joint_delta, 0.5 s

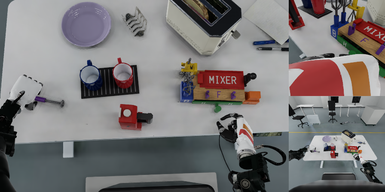R joints -18 -8 72 109 -108 -10 -42, 342 -231 71, 61 62 -50, 71 -70 0, 9, tips -49 113 193, -56 148 212, -55 106 159, -75 108 152, -96 111 146. L joints -57 29 47 -30 68 32 -16, 460 426 12, -4 -21 -98, 98 -22 1, 26, tips 34 112 188, 39 172 197, 42 129 142, 58 138 132, 77 146 123. Camera 166 35 1075, 26 -1 -97, -3 -100 0

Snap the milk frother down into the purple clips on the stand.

R500500500500500500500498t500500500i500501500 L515488494527494497489506t500500500i500500500r500500500
